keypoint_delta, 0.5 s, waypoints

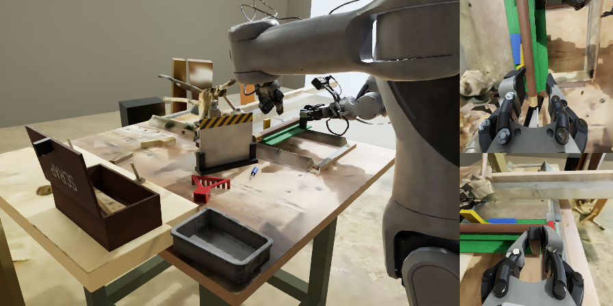R 267 322 1199, -74 27 62, 65 1 76, 20. L 149 280 1092, 35 87 35, 71 0 -71, 32. Camera 427, 0 37 93, 100 0 0

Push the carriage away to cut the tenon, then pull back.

R417500572513500515487500484 L499502499503500497496500503
